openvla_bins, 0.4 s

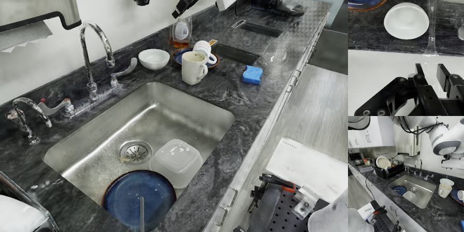R 15 -366 831, -61 36 71, -47 56 -69, 26. Camera 519, 5 -76 -65

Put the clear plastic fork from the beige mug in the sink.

128 128 128 128 128 128 0
